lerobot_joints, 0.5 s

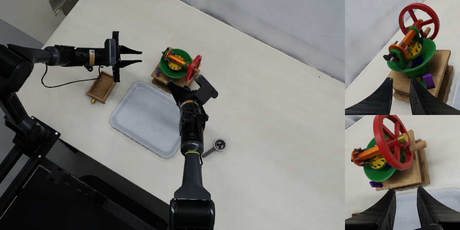R joints 31 90 -59 9 22 37, 362 -75 192, 54 39 -74, -7 -86 -50, 23. L joints -3 103 -39 63 -54 -4, 390 135 167, 63 -72 -30, -76 -49 -43, 20. Camera -31 -272 1307, 26 17 -95, 54 -84 0
{"right_j1.pos": 30.9, "right_j2.pos": 89.9, "right_j3.pos": -58.8, "right_j4.pos": 8.6, "right_j5.pos": 21.8, "right_j6.pos": 36.9, "right_grip.pos": 23, "left_j1.pos": -2.6, "left_j2.pos": 103.0, "left_j3.pos": -38.8, "left_j4.pos": 62.8, "left_j5.pos": -53.6, "left_j6.pos": -4.1, "left_grip.pos": 20}

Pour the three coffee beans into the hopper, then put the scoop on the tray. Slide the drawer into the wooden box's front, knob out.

{"right_j1.pos": 32.6, "right_j2.pos": 80.9, "right_j3.pos": -30.0, "right_j4.pos": 38.5, "right_j5.pos": -8.1, "right_j6.pos": 26.0, "right_grip.pos": 24, "left_j1.pos": -14.0, "left_j2.pos": 91.6, "left_j3.pos": -19.8, "left_j4.pos": 26.2, "left_j5.pos": -48.3, "left_j6.pos": 4.7, "left_grip.pos": 20}
